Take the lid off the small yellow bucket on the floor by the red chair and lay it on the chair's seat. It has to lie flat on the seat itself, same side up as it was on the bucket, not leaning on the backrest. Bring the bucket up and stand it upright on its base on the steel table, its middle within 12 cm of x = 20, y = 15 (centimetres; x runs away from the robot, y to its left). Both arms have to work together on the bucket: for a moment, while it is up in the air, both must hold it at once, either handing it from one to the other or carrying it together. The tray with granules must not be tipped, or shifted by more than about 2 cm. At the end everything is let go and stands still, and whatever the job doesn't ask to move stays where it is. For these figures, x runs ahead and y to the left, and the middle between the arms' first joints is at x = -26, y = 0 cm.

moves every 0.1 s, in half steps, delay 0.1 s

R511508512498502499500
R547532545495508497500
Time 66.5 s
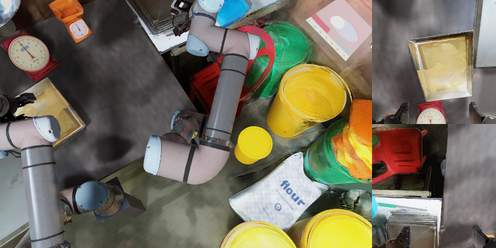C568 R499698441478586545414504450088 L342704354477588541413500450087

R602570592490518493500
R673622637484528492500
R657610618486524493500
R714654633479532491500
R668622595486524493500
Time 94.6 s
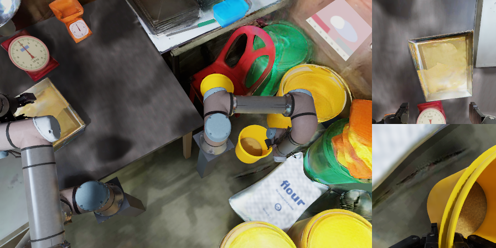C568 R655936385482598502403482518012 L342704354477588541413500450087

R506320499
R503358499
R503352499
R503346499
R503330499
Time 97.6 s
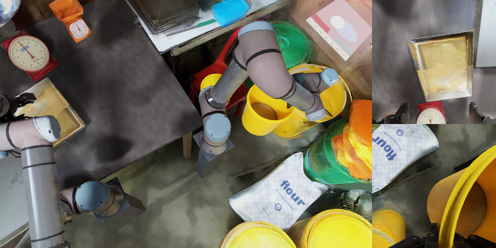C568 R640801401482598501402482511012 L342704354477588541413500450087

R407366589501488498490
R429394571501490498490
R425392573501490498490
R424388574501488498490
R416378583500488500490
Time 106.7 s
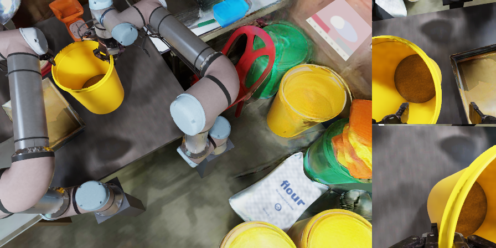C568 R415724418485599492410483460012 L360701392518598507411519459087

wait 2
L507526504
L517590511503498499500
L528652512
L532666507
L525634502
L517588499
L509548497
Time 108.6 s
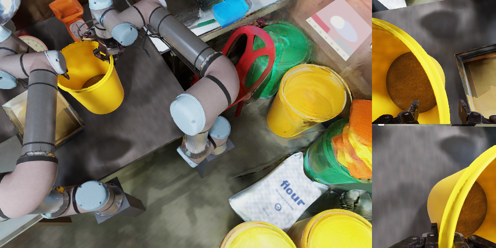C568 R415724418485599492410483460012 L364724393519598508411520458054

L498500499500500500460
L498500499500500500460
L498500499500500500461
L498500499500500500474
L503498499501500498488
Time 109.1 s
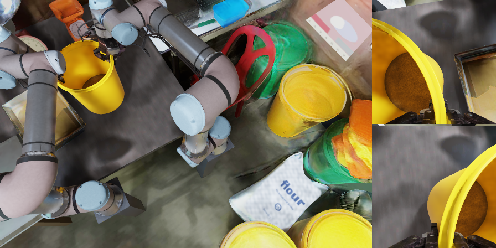C568 R416724418485599493410484460012 L364724393518598508411520458012

L503498499501500498488
L503498499501500498488
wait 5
R498512499 L502510501
R498524499499500502490 L502522501
R498536499 L502532501502500501490
R498546499 L501540503
R498550499 L499542502
R498538499 L499534502
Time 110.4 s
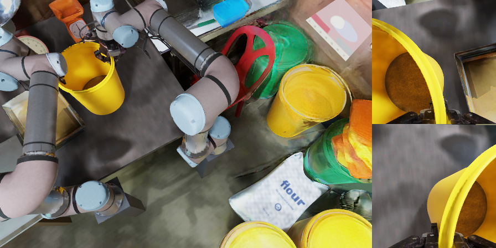C568 R415728418485599492410483460012 L364728393518598508412520458012

R500540500501500503490 L502534501499500502490
R500542500 L502536501
R500546500 L502540501
R500548500 L502544501
R500550500499500502490 L501546503
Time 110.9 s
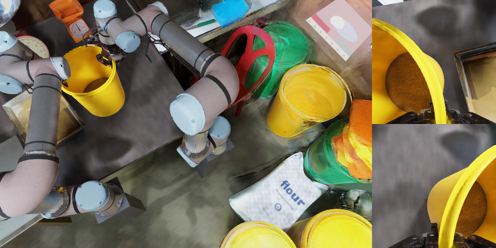C568 R415734418484598492410482460012 L363733393517598508411519458012

R500538500 L502536501
R500540500 L502536501501500503490
R500542500 L502538501
R500546500 L499540502
R499548502499500502490 L501544503
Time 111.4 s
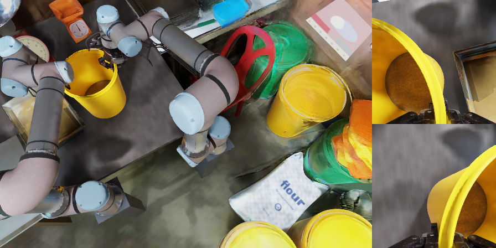C568 R415740418483598492410482460012 L363739394517598508411519458012

R499550502 L501546503
R500540500 L502536501
R500536500 L502532501
R500532500 L500528500
R500528500 L500524500
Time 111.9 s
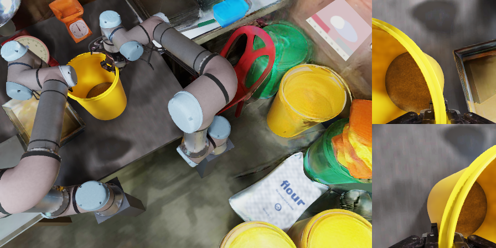C568 R415746419483598492410481460012 L363745394516598508411518458012

R500524500 L501522498
R501518498 L501516498
R501512498 L501512498
R501508498499500502538 L501508498499500502538
R501506498499500502538 L500506500499500502538
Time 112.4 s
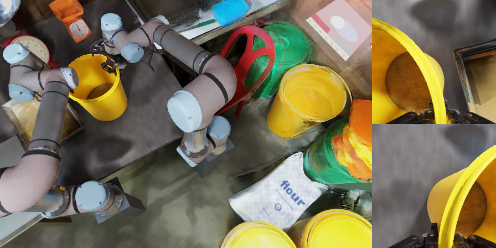C568 R415749419483598492410481460012 L363747394516598508411518458012

R500506500499500502538 L500504500499500502538
R500504500500500500538 L500502500500500500538
R503504499500500500531 L500502500500500500529
R504506498501500498516 L500502500500500500515
R507486500 L497482498
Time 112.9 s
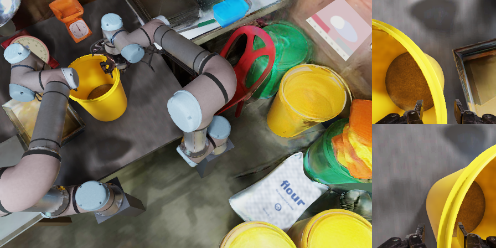C568 R415749419481598492411480460050 L363748394516598508411518458049

R512468501 L495464497
R518434502 L487428494
R523402506 L482396491
R528380509 L479372488
R529364510 L477360487
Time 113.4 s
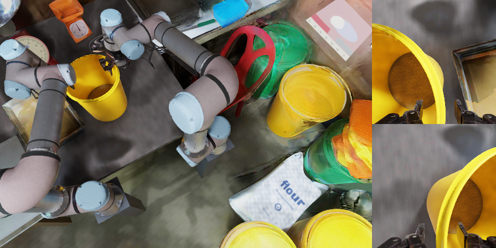C568 R416742419482598492411480460050 L362741394516598507411518458050

R532358509 L477352487
R532354509 L476348486
R527390506 L481384489
R519426503 L487420491
R513460502 L492454494
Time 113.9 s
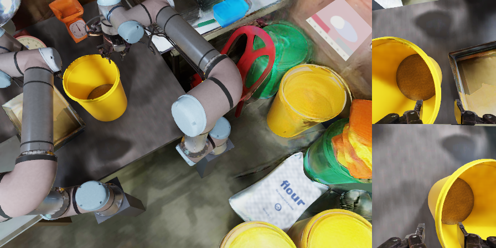C568 R420722421482598492411480460050 L359720392516598507411518458050

R507480500 L496476495
R506492499 L497488498
R504498498 L498494499
hold
R503504499
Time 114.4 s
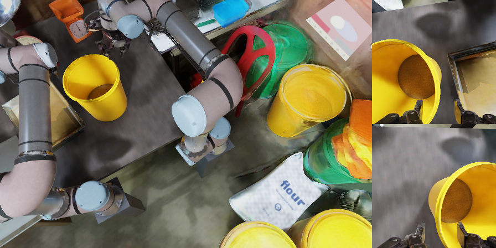C568 R421717421482598492411480460050 L358716392516598508411518458050

R503506499
R503506499
R501506498
R501506498
R501506498
R501506498
R501506498
R500506500
R500504500
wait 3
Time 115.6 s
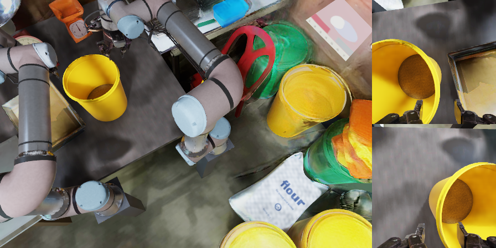C568 R421718421482598492411480460050 L358716391516598508411518458050

hold
hold
hold
hold
hold
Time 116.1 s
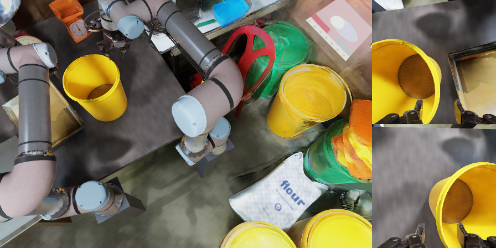C568 R421718421482598492411480460050 L358716391516598508411518458050

hold
hold
hold
hold
hold
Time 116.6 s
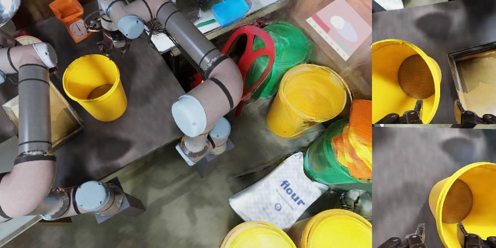C568 R421718421482598492411481460050 L358716391516598508411518458049

done
